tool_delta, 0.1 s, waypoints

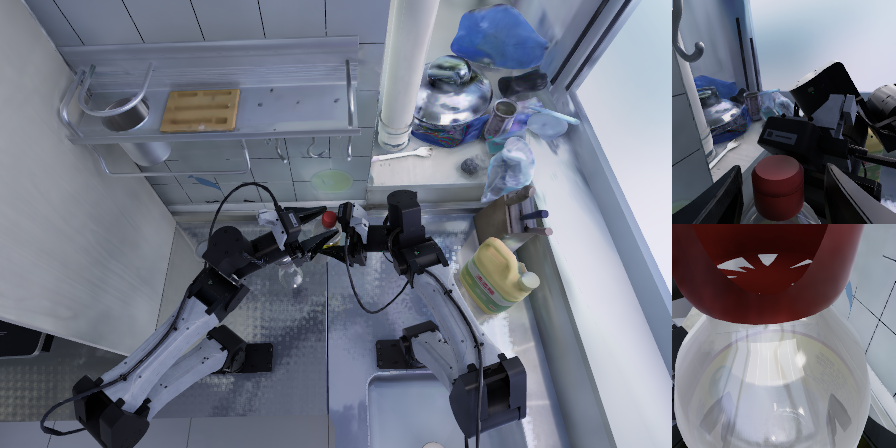R -39 696 334, -97 22 12, 12 1 99, 57. L -34 606 327, 90 -8 43, 44 8 -90, 50. Camera 797, -2 88 47, 100 2 0

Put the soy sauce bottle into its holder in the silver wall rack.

R500500500500500499460 L493494501507504495501
